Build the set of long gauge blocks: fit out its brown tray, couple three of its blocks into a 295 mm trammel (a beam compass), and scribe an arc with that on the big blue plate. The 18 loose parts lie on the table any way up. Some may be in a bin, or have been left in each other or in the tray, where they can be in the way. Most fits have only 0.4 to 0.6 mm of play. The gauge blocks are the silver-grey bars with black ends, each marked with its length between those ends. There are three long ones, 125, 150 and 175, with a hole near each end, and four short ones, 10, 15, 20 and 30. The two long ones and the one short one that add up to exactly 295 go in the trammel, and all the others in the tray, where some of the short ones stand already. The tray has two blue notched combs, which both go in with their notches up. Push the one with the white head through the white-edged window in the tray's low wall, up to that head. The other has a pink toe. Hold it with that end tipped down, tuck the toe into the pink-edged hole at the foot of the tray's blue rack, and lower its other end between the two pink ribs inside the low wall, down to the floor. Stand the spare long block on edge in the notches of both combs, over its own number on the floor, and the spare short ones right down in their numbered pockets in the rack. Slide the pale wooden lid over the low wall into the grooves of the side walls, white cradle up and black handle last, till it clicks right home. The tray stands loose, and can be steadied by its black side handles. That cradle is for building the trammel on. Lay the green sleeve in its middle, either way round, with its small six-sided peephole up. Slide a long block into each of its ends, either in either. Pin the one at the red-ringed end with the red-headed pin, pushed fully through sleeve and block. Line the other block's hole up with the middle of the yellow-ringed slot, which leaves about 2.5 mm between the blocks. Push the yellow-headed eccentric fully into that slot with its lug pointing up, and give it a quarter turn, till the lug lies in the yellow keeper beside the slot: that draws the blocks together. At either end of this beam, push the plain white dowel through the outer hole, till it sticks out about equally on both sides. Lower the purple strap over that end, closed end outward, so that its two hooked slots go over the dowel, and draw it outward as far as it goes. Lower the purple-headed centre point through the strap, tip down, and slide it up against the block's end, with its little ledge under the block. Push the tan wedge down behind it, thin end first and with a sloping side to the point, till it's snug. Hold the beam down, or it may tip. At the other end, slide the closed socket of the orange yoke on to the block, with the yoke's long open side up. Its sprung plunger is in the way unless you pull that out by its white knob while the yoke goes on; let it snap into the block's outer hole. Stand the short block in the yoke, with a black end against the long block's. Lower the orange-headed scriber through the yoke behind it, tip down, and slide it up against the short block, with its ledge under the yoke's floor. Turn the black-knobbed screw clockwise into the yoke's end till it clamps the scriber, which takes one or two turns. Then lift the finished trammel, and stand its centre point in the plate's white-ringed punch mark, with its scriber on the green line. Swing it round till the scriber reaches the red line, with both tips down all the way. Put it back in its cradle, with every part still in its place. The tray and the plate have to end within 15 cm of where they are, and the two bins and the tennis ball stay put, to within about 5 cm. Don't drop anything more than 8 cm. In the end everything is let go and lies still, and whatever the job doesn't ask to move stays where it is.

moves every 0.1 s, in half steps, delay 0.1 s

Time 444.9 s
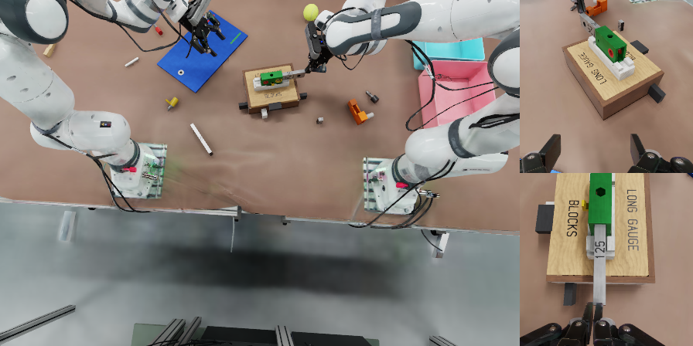C577 R553728401467594494481500598003e631596327 L468721421564573475464500407073e389599349

R492506500
R492504500
R492502498
R492500498
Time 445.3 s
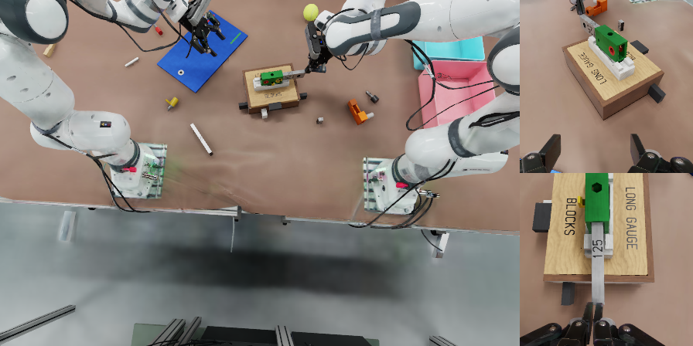C577 R553729402467594494481500598003e631596328 L468721421564573475464500407073e389599349

R492500498
R492498496
R492498498
R492498496
R492498496
R492498496
R498498498
R504498500
hold
R510498501
R516498501
R516498501
R516498501
R514498501
R514498501
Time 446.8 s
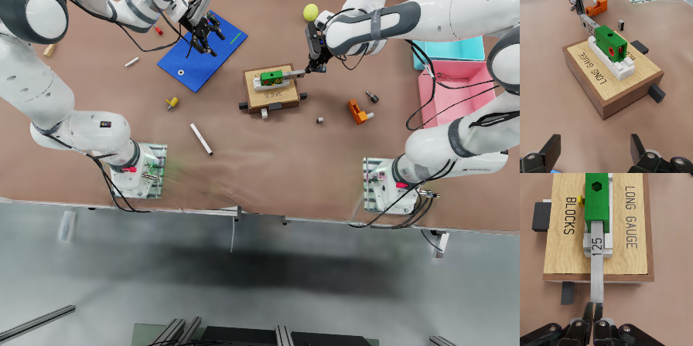C577 R553729402467594493482500598003e632596329 L468721421564573476464500407073e389599349

R514496501
R512496501
R512496499
R508496496
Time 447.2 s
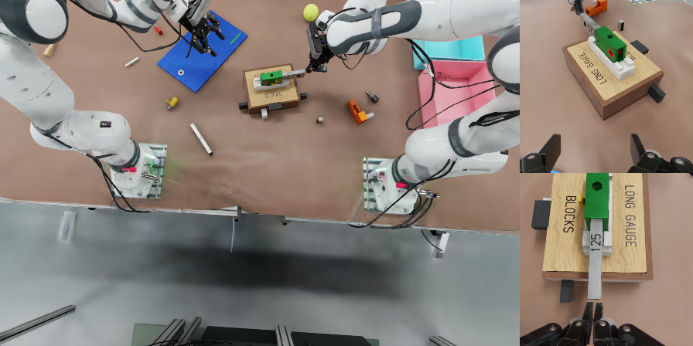C577 R554729403466594493481500598003e632597329 L468721421564573476464500407073e389599349

R506496494
R504496492
R504496494
R504496494
R502494494
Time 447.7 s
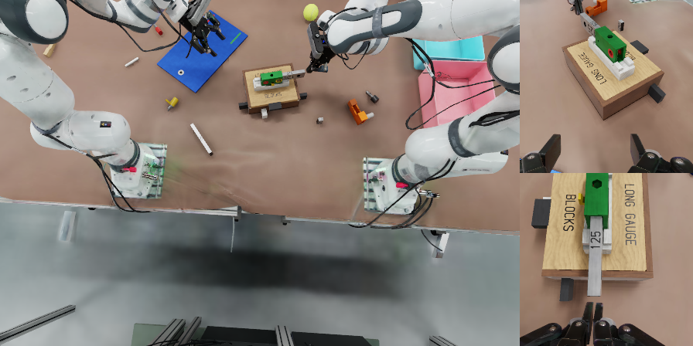C577 R554729403466594493481500598003e632596329 L468721421564573476464500407073e389599349

R502496496
R502496498
hold
hold
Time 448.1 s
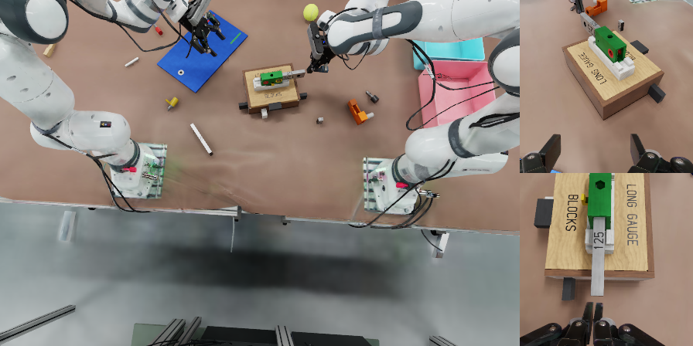C577 R555729402466594494481500598003e632596327 L468721421564573476464500407073e389599349

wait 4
R494502500
R490502499
R488502499
R486502499
R486502501
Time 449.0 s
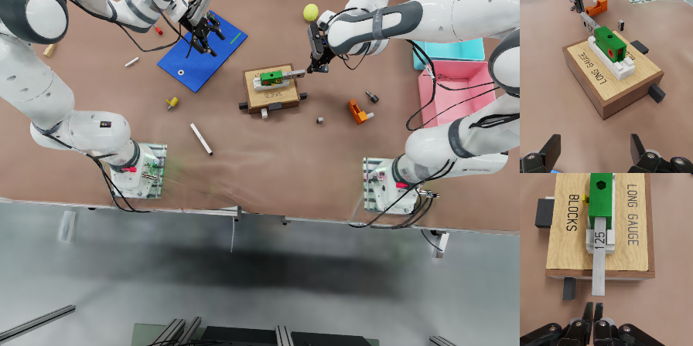C577 R555728402466594494480500598003e632596327 L468721421564573476464500407073e389599349

R486502503
R486502503
R486502503
R484502503
R484502503
R484502505
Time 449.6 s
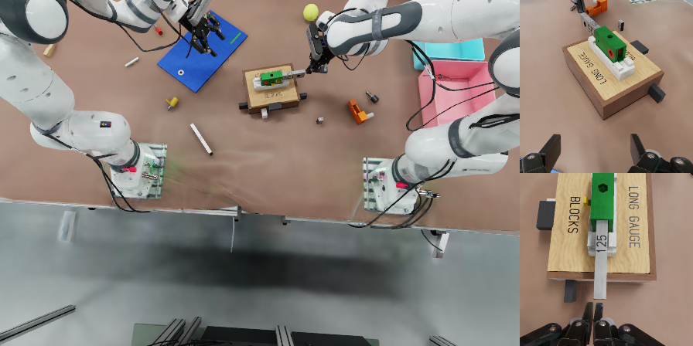C577 R554728401466594493480500598003e631596327 L468721421564573476464500407073e389599349

R484502505
R482502505
R482504505
R480504505
R480504505
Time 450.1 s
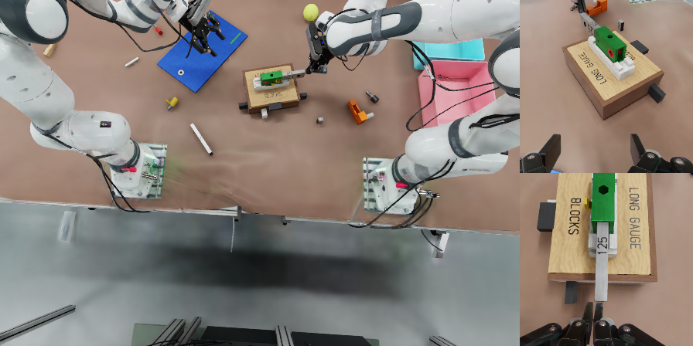C577 R553728401466594493480500598003e631596327 L468721421564573476464500407073e389599349

R480504507
R478504507
R481504509
R481504509
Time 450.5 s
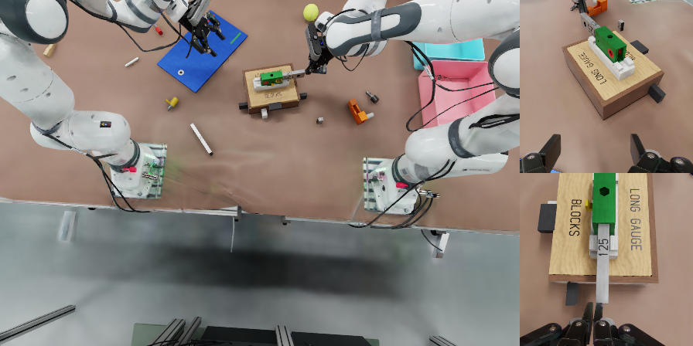C577 R553728400466594493481500598003e631596327 L468721421564573476464500407073e389599349

R481504509
R481504509
R483504509
R487506511
R494506508
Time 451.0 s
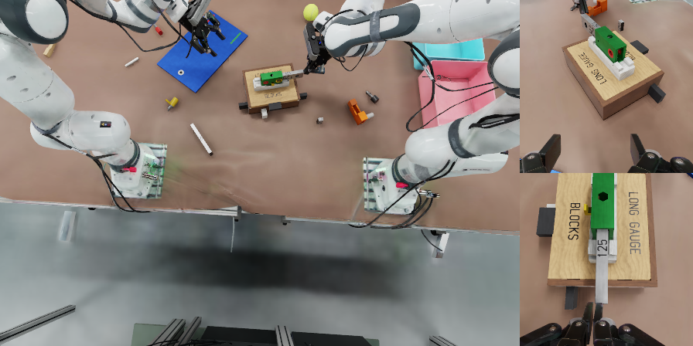C577 R551728400466594494481500598003e631596327 L468721421564573476464500407073e389599349

R498506508
R500504504
hold
hold
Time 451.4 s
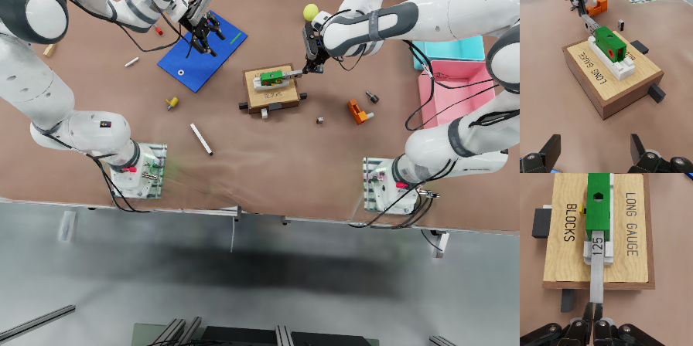C577 R550729402466594493481500598003e631597330 L468721421564573475464500407073e389599350

R504496500
R504496500
R504496498
R504496498
R504496498
R504496498
R504496500
R510496499
R516496501
R516496501
R516498499
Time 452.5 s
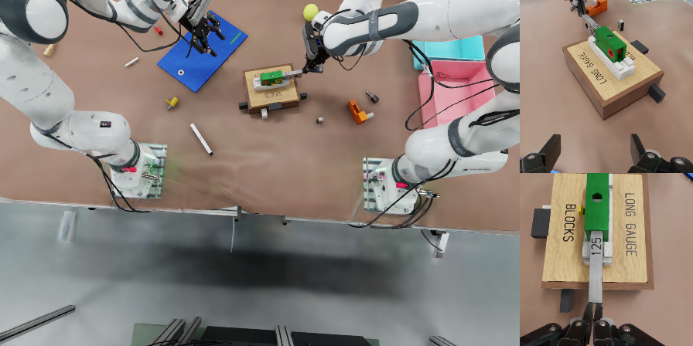C577 R550729402466594494481500598003e631597330 L468721421564573475464500407073e389599350

R514500497
R514502495
R514502495
R514502495
R514502495
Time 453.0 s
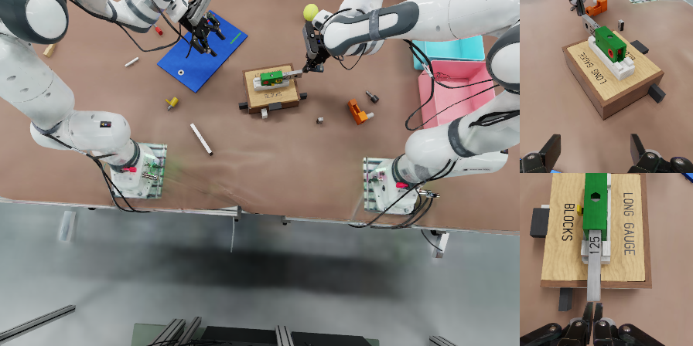C577 R550728402466594494481499598003e631597329 L468721421564573475464500407073e389599350

R512502493
R508500494
R504500494
R500498496
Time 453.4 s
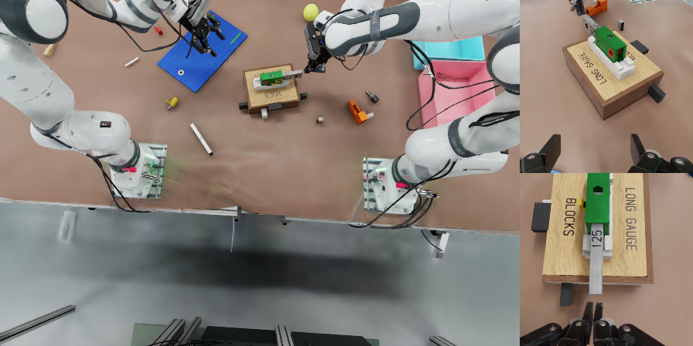C577 R552729402467594494481499598003e631597329 L468721421564573475464500407073e389599350

R496498498
R496498498
R496500498
R496500500
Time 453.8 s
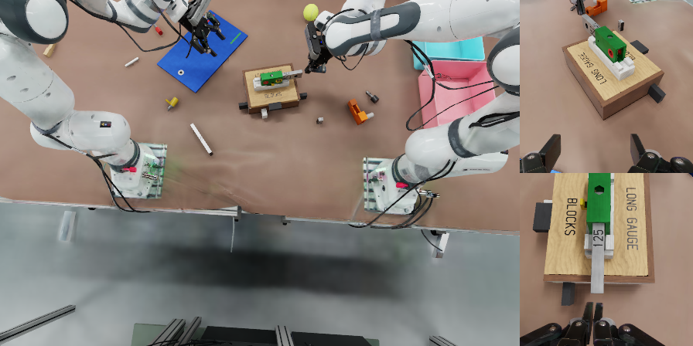C577 R553729402466594494481500598003e631596328 L468721421564573475464500407073e389599350

R496500500
hold
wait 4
R498500502500500500531
R498500500500500500531
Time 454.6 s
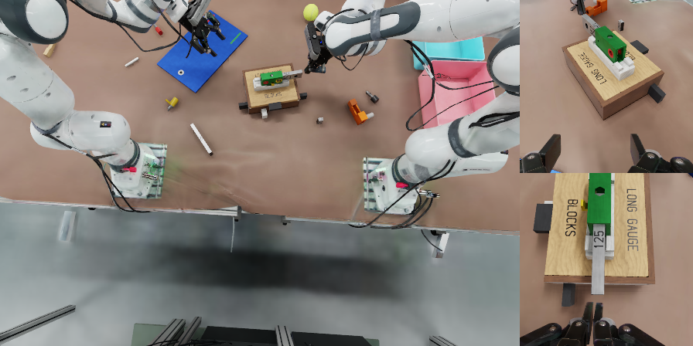C577 R552729402466594494481500598004e631596328 L468721421564573475464500407073e389599350

R498500500500500500530
R498500500500500500518
R498500502500500500507
hold
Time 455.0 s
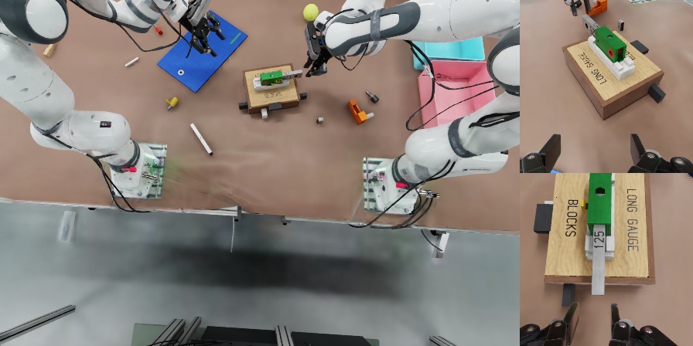C577 R552729402466594494481500598034e631596328 L468721421564573475464500407073e389599350

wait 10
R480504495501500488500
R457504493504500474500
R439506488506502466500
R431506486504502468500
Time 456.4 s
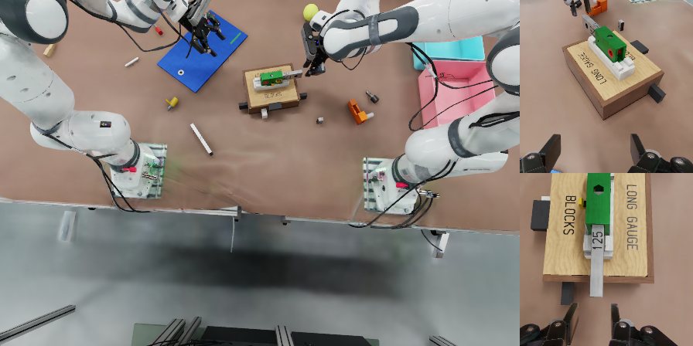C577 R550728402474596496481499598035e630597329 L468721421564573475464500407073e389599350

R439510490502500474500
R464512498501500482500
R474512506501500484500
R480514507501500484500
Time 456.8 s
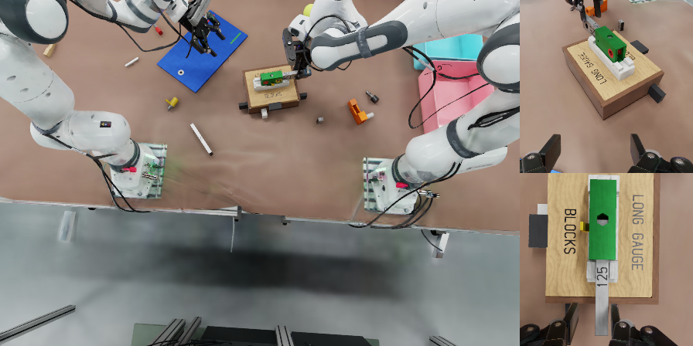C577 R542728399486599498481499598035e627599332 L468721421564573475464500407073e389599350

R480512505501500484500
R476510501501500486500
R476510501501500486500
R476510501503500486500
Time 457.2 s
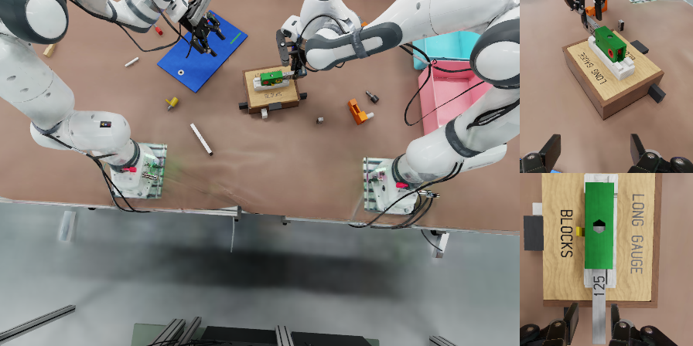C577 R539729399493600499481500598035e625600335 L468721421564573475464500407073e389599350

R478510501503500486500
R484510503501500490500
R490510503502500494500
R496508506
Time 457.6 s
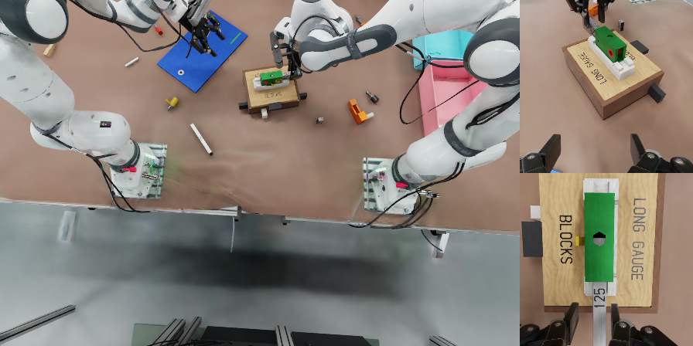C577 R537729398498600499481500598035e622602337 L468721421564573475464500407073e389599350

R500508506
R498508504
R498508504
R496506502
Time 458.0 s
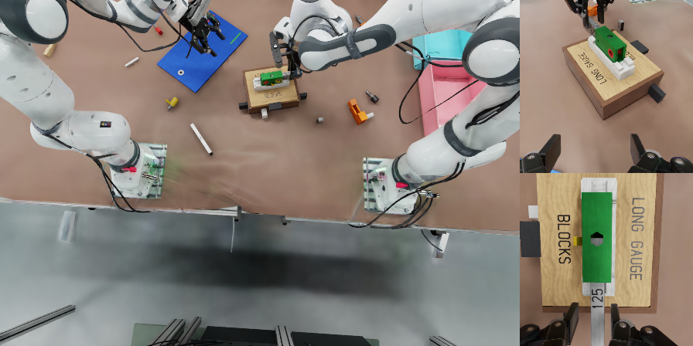C577 R537729399499600500482500598035e622602337 L468721421564573475464500407073e389599350

R496504500
hold
hold
hold
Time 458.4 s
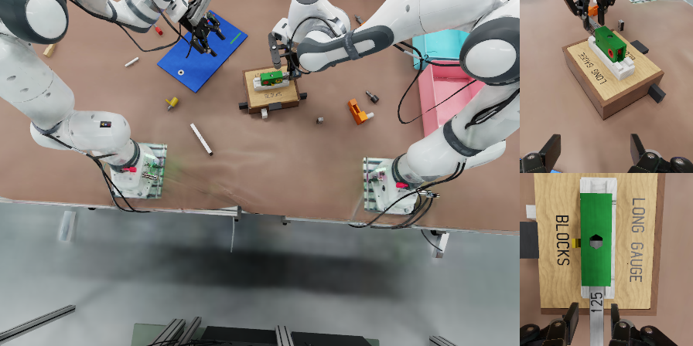C577 R536730399500600500481500598035e621602338 L468721421564573475464500407073e389599350

hold
R502500500500500500466
R502500500500500500466
R502500500500500500467
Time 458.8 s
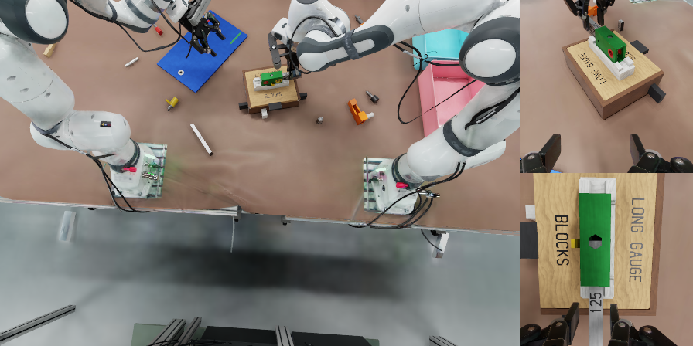C577 R536730399500600500481500598026e621603338 L468721421564573475464500407073e389599350

R502500500500498500482
R502500500500498500487
R502500500500498500487
R502500500500500500487
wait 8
R506500500
R512500501
R516500503
R522500503
R522500503
R522500503
R522500503
R522500503
R522500503
